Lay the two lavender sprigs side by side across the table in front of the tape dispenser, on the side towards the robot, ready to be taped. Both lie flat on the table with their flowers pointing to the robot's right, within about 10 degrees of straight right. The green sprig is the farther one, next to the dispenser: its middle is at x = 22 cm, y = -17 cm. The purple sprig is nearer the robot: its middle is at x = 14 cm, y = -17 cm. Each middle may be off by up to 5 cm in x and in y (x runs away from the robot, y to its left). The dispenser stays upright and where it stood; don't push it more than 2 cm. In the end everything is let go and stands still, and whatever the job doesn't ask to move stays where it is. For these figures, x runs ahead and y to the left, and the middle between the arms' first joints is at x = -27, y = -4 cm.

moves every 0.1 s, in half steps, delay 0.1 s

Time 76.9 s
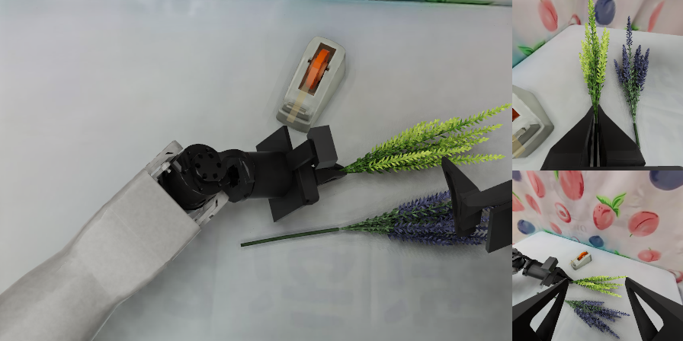C572 R558692321466540585593499537089e592698171 L527742329583552518521501402006e413703235

L492506501498504504495e493494512
L494502500e496496504
L496502498
L496504498
L496504498
L496502498
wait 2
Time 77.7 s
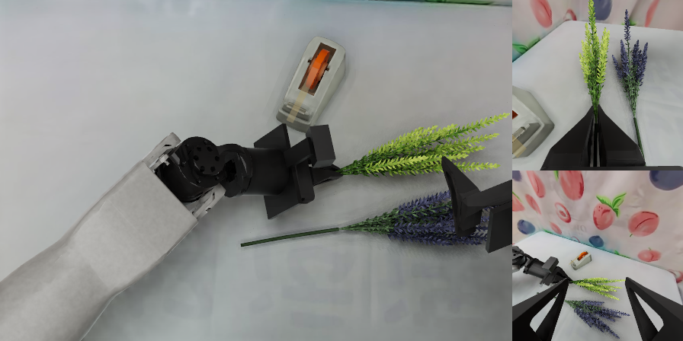C572 R558692321466540585593499537089e592698171 L526743329582555515518501402006e412702237

hold
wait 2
L500516500500500502495
L500530500500500506495
L502534500499502508495
L502528500500502506495
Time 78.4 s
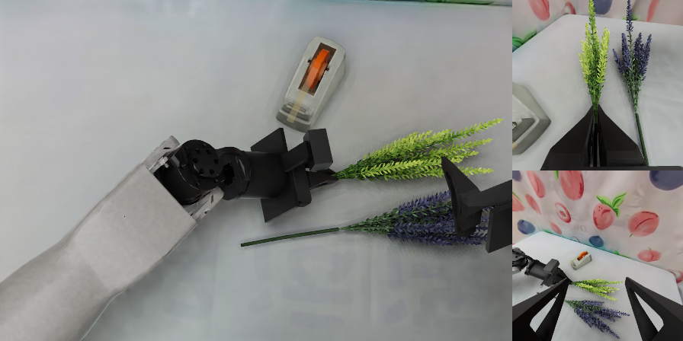C572 R558692321466540585593499537089e592698171 L525747328581557514518500402006e412702237

L502510506500500502515
L502506502500500502515
L500482500502490494512
L498460504505480488500
L498432496508472478526
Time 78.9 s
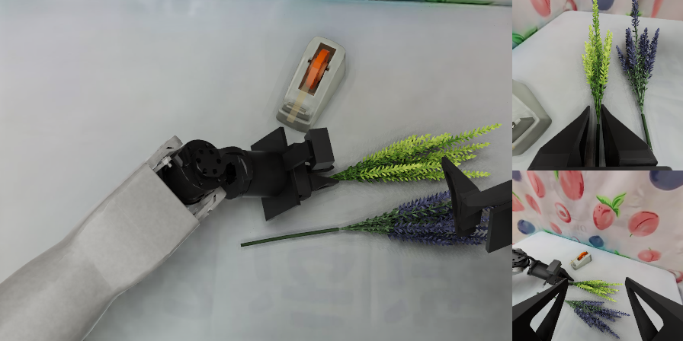C572 R558692321466540585593499537089e592698171 L525746330581556519522501402018e412702236

L497424488506468474526
L495442482503474480515
L497462480503482486500
L499482488501490492500
L501494492
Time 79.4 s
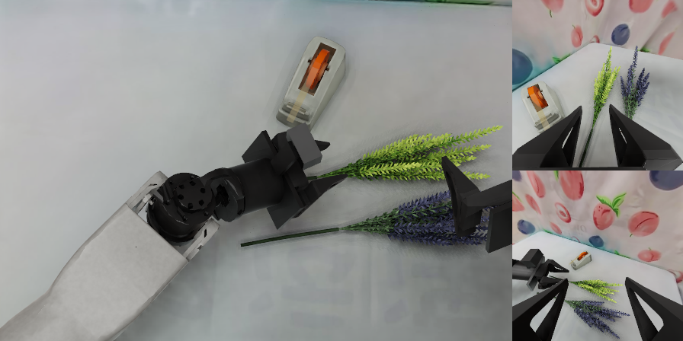C572 R558692321466540585593499537089e592698171 L524731328583541539542500409043e412705222

hold
L500498504
hold
hold
hold
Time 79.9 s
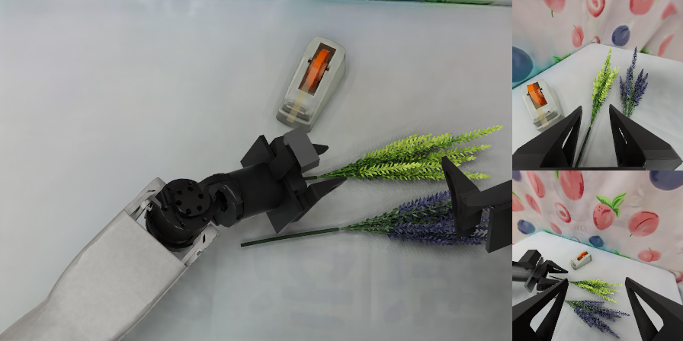C572 R558692321466540585593499537089e592698171 L524731328583541539543499410043e412705221

hold
hold
hold
hold
hold
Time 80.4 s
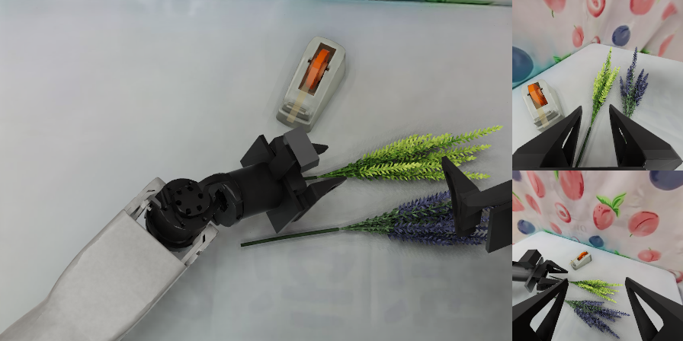C572 R558692321466540585593499537089e592698171 L524731328582541539543499410043e412705221

hold
hold
hold
hold
hold
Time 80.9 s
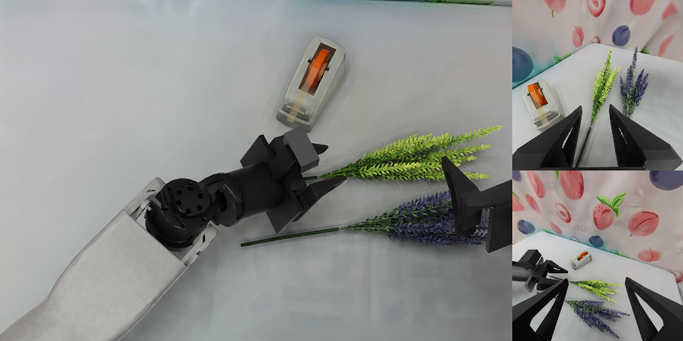C572 R558692321466540585593499537089e592698171 L524731328582541539543499410043e412705221

done
